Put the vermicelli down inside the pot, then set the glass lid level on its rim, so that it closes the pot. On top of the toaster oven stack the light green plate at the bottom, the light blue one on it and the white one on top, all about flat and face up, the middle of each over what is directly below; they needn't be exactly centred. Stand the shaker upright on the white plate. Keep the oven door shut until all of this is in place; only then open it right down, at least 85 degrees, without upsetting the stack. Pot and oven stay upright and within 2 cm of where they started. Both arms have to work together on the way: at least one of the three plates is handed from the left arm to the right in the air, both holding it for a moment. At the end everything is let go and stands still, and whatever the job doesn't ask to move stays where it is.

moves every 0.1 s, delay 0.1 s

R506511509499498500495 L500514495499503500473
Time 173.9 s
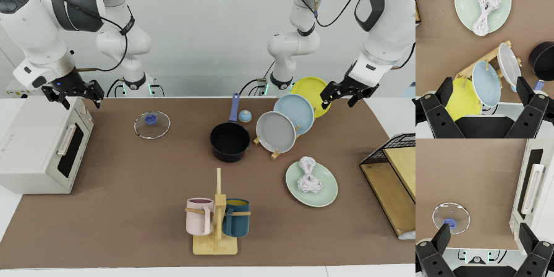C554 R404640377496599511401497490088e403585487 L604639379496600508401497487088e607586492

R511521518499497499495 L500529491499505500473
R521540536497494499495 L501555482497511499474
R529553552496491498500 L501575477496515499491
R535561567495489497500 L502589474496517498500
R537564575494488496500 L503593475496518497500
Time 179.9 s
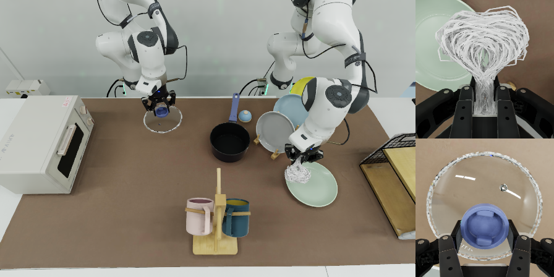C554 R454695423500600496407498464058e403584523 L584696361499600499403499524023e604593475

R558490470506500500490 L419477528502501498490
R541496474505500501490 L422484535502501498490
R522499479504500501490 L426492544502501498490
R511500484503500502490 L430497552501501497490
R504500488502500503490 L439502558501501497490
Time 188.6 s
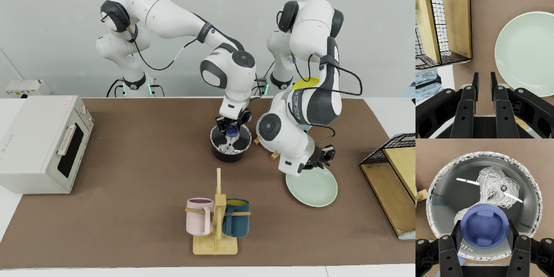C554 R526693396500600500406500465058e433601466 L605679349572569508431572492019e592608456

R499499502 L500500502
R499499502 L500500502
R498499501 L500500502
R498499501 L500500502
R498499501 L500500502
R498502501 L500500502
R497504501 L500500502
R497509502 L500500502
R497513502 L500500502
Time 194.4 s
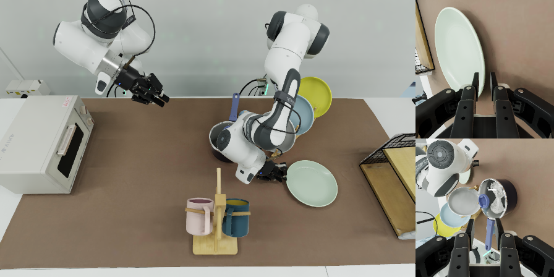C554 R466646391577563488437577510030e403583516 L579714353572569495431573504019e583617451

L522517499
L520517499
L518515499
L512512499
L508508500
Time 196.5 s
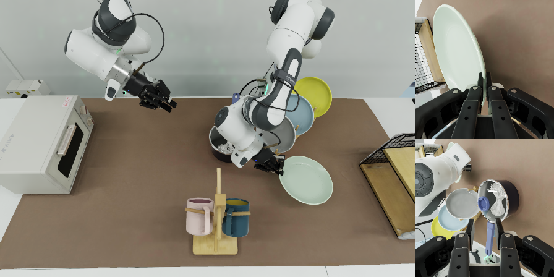C554 R472651390576564489437577511030e404582512 L571701354568569477434572522006e586605461

L449464533498537498494
L450464533498537498494
R500500502 L451463535498537498494
R499500502 L451463537498537498494
R499500502 L452461543497537498494
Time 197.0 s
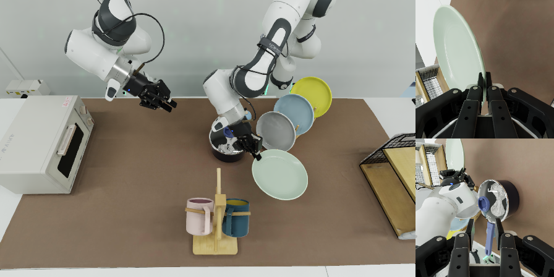C554 R472651390576563489437577510030e404582512 L548689362551568447451573548006e588594478

R499499502 L453460547497537498494
R499499501 L455458555497537498494
R499499501 L457457560497537498494
L458455565496537498494
L460455569496536498494
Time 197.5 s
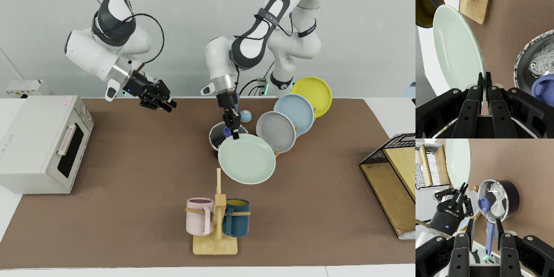C554 R472651390577563489437577510030e404582512 L527676378520567429479574564006e595587497

L464458567496534498494
L467462564497531499494
L474470555499525499494
L480475546500520500494
L487482534500514500494
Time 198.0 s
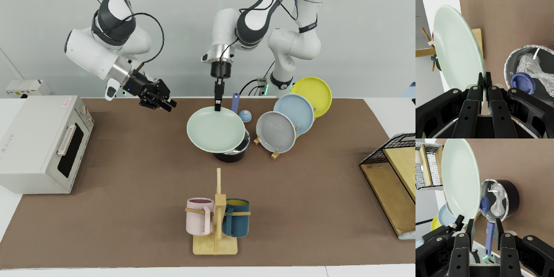C554 R472651390577563489437577510030e404582513 L511663397492564424507577564006e603584515

L492488526500510501494
L498493517501506501494
L501496513501503502494
L503497510
L503497509
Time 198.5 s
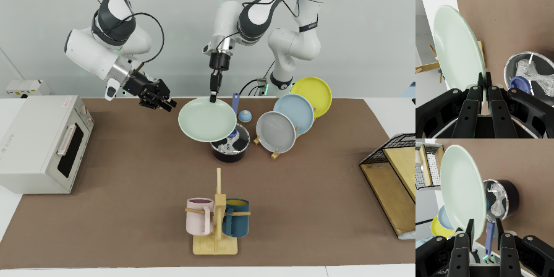C554 R472651390577563489437577510030e404582513 L507659404483564425516577561006e606584520

L504497509
L504497509
L504496508
L504497506
L502498504
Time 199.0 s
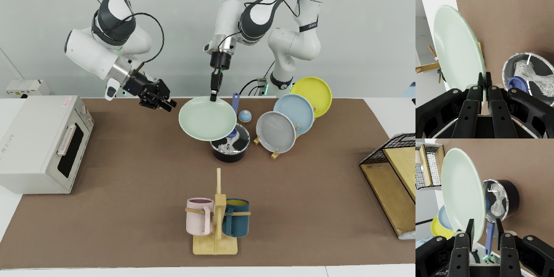C554 R472651390577563489437577510030e404582513 L507659405482564425515577562006e607584521

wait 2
L498501498
L498501498
L498501498
L498501498
L498501498
L498501498
L498501498
L498501498
R503497500500500503500 L498501498
R506495499501500505500 L498501498
R514500498501500505500 L498501498
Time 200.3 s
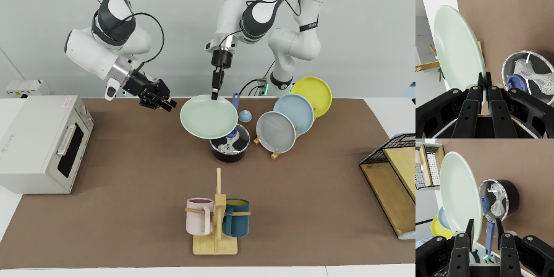C554 R472651390577563489437577510030e404582513 L508658407482564425515577562006e608585523

R520507496501500505500 L498501498
R524514494501500505500 L498500498
R526519492501500505500 L498499498
R524521490502501504500 L498498499
R522520489502501503500 L499498499
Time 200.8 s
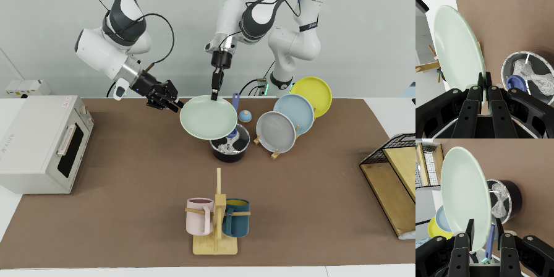C554 R477652390575565488436576509030e405582512 L508658406482564425515577562006e608585522

R518515490
R515509490
R512504491502500500470
R510500492502500500470
R505498495502501499470
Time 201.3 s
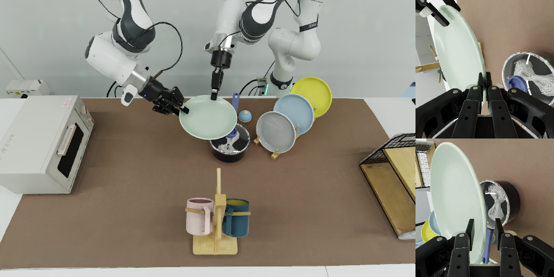C554 R482658389573567488433574509022e406582508 L507658406481564425515577562006e608585522

R500497498502501500486
R500497498502500500492
R500497498502500500492
R500497498502500500492
R500497498
R500497498
R500497498
R500497498 L501500500500500499524
R500498498 L501501500500500499524
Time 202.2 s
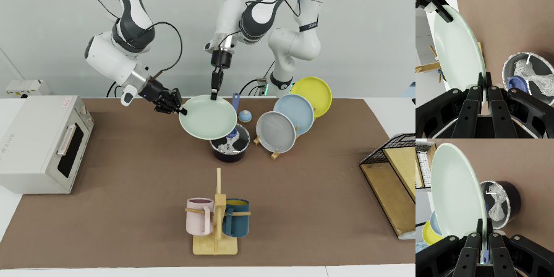C554 R482658389573567488434574510008e406582508 L507658406481564425515577562006e608585522

L503497506500500499524
L505492512501500500511
R495503499500500501493 L517486520505502497500
R490504500 L530481527508503495500
R467503501499502501493 L555482526515507490500
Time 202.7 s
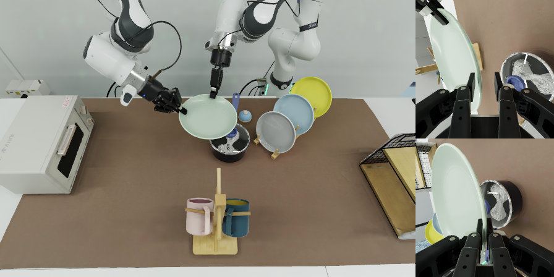C554 R482657389574566489435575511008e406582508 L508657408481567428518574564030e610585522

R446503503499504501493 L575487525521510487500
R423503506499505500493 L592496523527514485505
R408502512498506500493 L599502521532516484505
R402501517497506500493 L598505521534517483500
R403501519496506501493 L594503519534517483500
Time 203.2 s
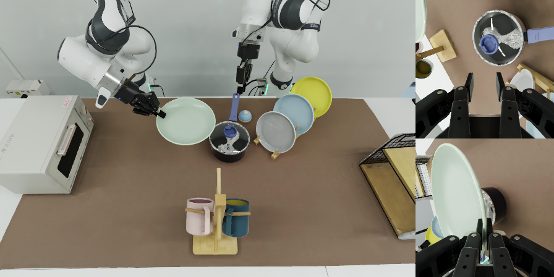C554 R459658385573566485436575518008e403582510 L537654412491589455541544580035e628588525

R407501520496506501493 L589500515534517482500
R410502519496505501493 L586499512535517482500
R411502518496505500493 L584499508535516481500
R411503517496505500493 L583500504535516480500
R412503515496505500493 L572507501531513482500
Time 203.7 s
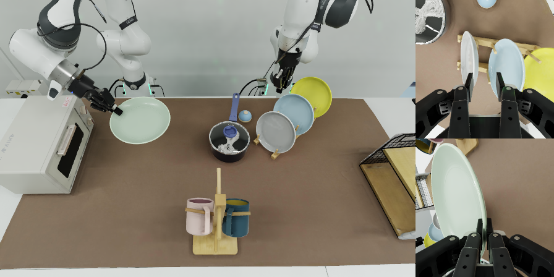C554 R421657388572566477438575524008e400583516 L576655418510600500565494575035e633589521

R413502513497505500493 L563512500526511483500
R413500509497505501493 L545518499516506487500
R412501505497504501493 L532520499508503490500
R411502502498504501493 L521513499503501493500
R410505500498504501493 L516506500500501495500
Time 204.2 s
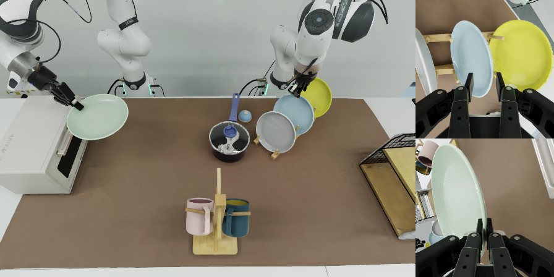C554 R385657393569565468442576529008e397583514 L593661420524594525571465561035e625586511

R409506498499503501493 L514502501499500496500
R408506498499503501493 L513501501498500496500
R408506497499503501493 L513501500498500496500
R407506497499503501493 L512501500498500496500
R408505495498503501493 L510501501498500497500
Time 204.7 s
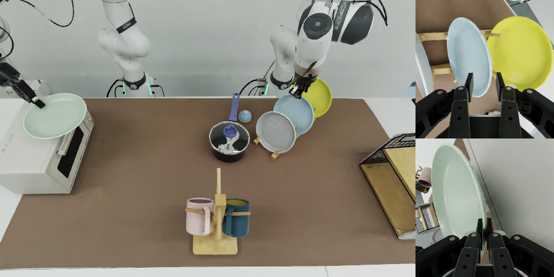C554 R350658396566565462446576535008e389584501 L595662419527593526571463560035e624586510

R409504493497504500493 L506501502
R433509489496502500493 L503500503
R455516487496501500493 L500499503
R479513486495499500493 L499498502
R494506486495498499493 L498498501
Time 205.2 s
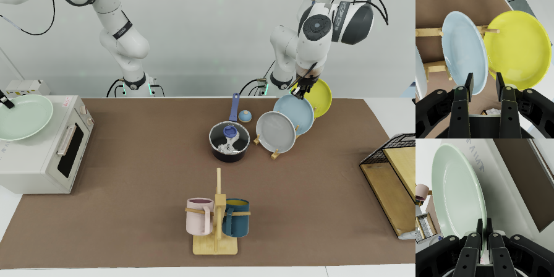C554 R321662398563566459447575540008e379589485 L598663419529592525570462560035e624586511

R501498489494498499493 L498499501
R502493491494499499493
R502492492493499499493
R503493492493499499493
R502496494495499499493 L500501498
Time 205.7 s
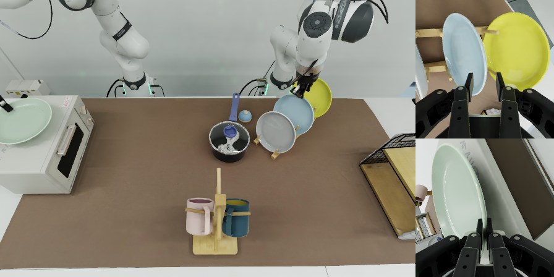C554 R320663396564566459447575539008e377591481 L597662420528593524570463560035e625586512

R501498497497500500493 L500501498
L500501498
L500501498
L500501498
L500501498
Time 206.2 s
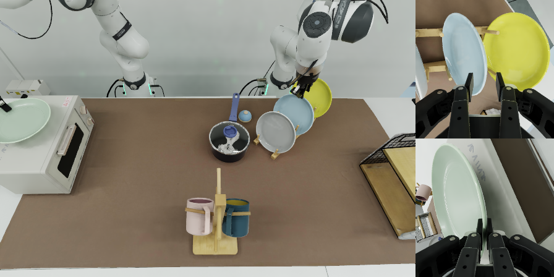C554 R320662395564564458447577536008e377591481 L597662420528593524570463561035e625586512

hold
hold
hold
hold
hold
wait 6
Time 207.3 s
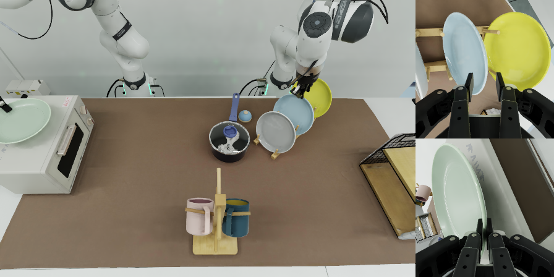C554 R320663395564564457447577536008e377591481 L597662420528593524570463561035e625586512

hold
R503502499
R504505499499499499493 L500501500
R505511499 L503508502
R506515499498499499493 L506515504
R505518498 L508521507
R505519497 L509525509
R504517497 L508523510
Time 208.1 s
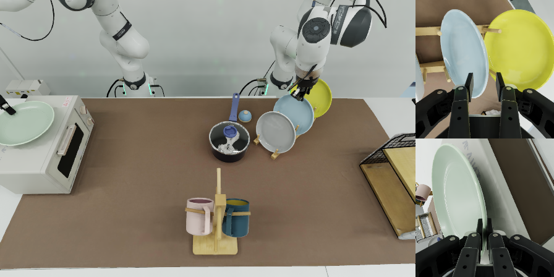C554 R322667395564563457447578535008e377591481 L599667420529592525570462561035e625586512

R502516496 L508520510
R501513496 L506513509
R500511497 L504508508
R499508497500499500514 L502503507499500502465
R498506497500499500512 L501499506499500502465
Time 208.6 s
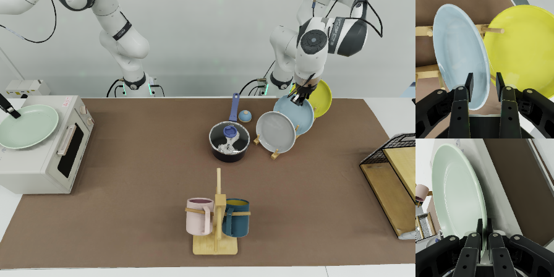C554 R323671395565563456448578534008e377591481 L601674422530592526569460560033e625586512

R497502498500499500512 L498496504499500502468
R495500501 L495494503499500502484
R495502502 L495495503499500502491
R495502502 L496495504499500502491
R492499504 L498481505499500502491
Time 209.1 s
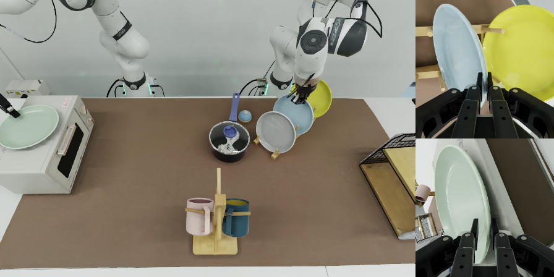C554 R324670394565562455448579533019e377591481 L601674422530592525569461560009e625586512

R489496506 L500467507
R483491509 L504440511
R480486512 L508417514
R480480516 L505404514498500504492
R481477518502497500500 L501402512497501506492
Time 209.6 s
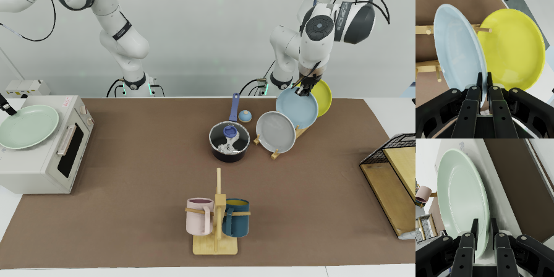C554 R321668396564562454448579533019e377591482 L602664423530592525569460561008e627586514

R506476514503496500500 L486411505495503510492
R531476509504495500500 L472421500494505514492
R561477504505494501500 L448437492491507520492
R583478503505493501500 L431448486489508524492
R596482503505493502511 L418459479487509527492
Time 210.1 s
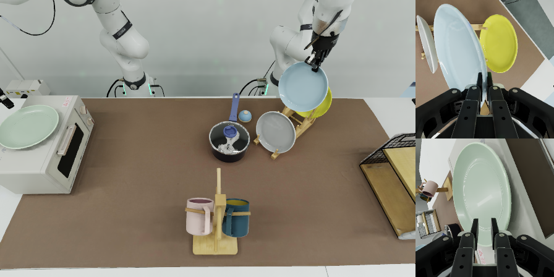C554 R323659398566560455448580530019e378589485 L598634421521596515572474564008e629587517

R600486506504494502511 L411467475485509529492
R600492508504494503510 L409477474485509530492
R598497509504493503500 L408484475484509530492
R596502509504493504500 L412500478485509529492
R593505508504492504500 L415515481485509528492
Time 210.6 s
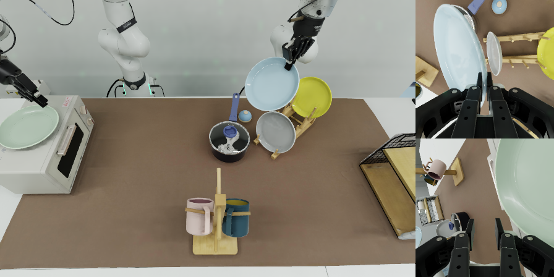C554 R363652394571561463445580525030e392583505 L565623407486599490580517557008e629587516

R591506507504492505500 L422532486486509528492
R590505506504492505500 L428542490487509527492
R589503504504493505500 L436552494488509527492
R589501502503493504500 L441558496488509526492
R590500500502494503500 L449555499489509524492
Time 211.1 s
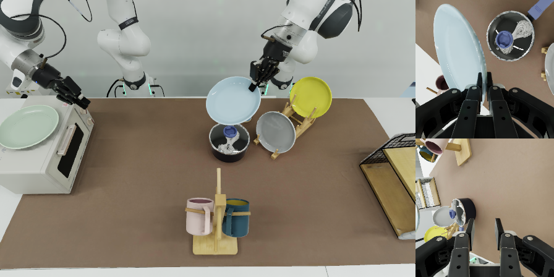C554 R399653394572564474439577519030e398583517 L536639396457586473574551544008e630587514

R590499498502494502500 L455551499490507522492
R590498498502495501500 L464539498492506517492
R590497497502495501500 L470529496493504514492
R590496496501495501500 L479515496496503510492
R589495496501495501500 L485505496497502507492
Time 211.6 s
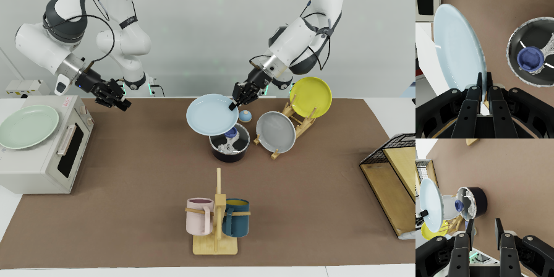C554 R435654392573566483435575513030e401583519 L522659394438571467564570532008e632588505

R584494494502496501500 L491497497499502505492
R579493492502497500500 L494493498499501504492
R566493489 L496492498499501504492
R557493486502499500500 L496492499499501504492
R541494485 L495492499500501504492
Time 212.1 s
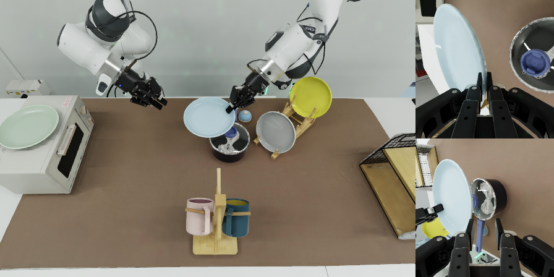C554 R465652393573567487433574509030e403583518 L520661394436569467562572530008e631588502

R530494486 L495492500500501504492
R519495487 L496492500500501503492
R511495489 L497493499
R508495490 L498493499
R507495491 L499495500
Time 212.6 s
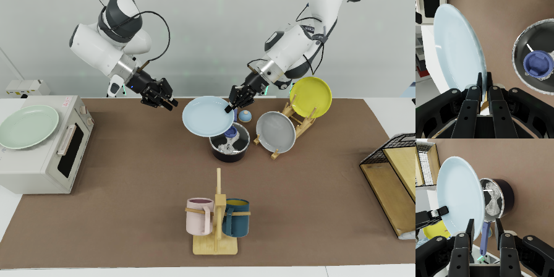C554 R472652392573568488433574509030e404583515 L520660394434568467561573530008e631588501

R507495491 L500496501
R507495491 L500498502
R507496492 L501499502
R505498494 L501499502
R503500496 L501500502
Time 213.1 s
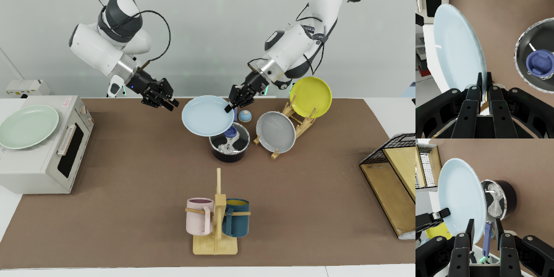C554 R474651390573567488434574510030e404583513 L519659393434567467560574529008e632588501

L500500502
L500501502
R499499502 L500501502
R499499503
R499499503
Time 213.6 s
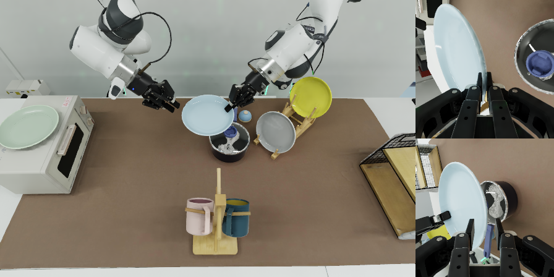C554 R474651389573567488434574511030e405582511 L519659393433567467560574530008e632588501

R499499503
R499499503
R499499503
R499499503
R499499503
R504503503501499499500
R508508504
R515516504503499498500
R520524504504500498500
R522529501504500499500
R521531498
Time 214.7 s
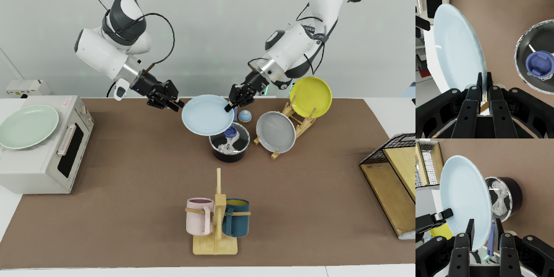C554 R478652391575566490435575512030e405582511 L519659393433567467560574530008e632588501

R517526495
R513521494
R507514494500500500470
R503510495499500500470
R499504495499500500471
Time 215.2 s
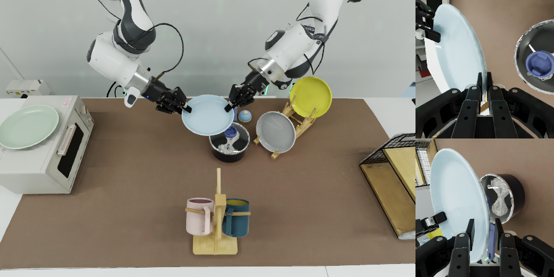C554 R484659391575566492436575515022e406582507 L519659393433567467560574530008e632588501

R496501495499500500486
R496501496499500500489
R496501496499500500489
R496501496499500500489
R496501496
R496501496 L500501500500500500522
R496501496 L500501500500500500522
